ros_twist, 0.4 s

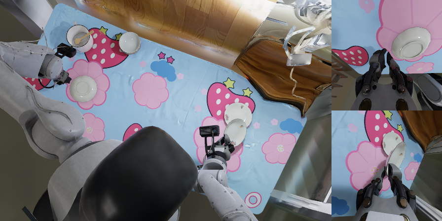R 386 -95 98, 66 25 -71, 69 -57 45, 7. L 78 519 40, 1 0 -100, 39 -92 0, 0. Camera 149 -18 1470, 10 11 -99, 74 -67 0

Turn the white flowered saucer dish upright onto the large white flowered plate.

right_twist: {linear: {x: 0.089, y: 0.043, z: -0.034}, angular: {x: -0.62, y: -0.15, z: 0.26}}
right_gripper: {position: 0.000}
left_twist: {linear: {x: 0.000, y: 0.000, z: 0.000}, angular: {x: 0.00, y: 0.00, z: 0.00}}
left_gripper: {position: 0.000}
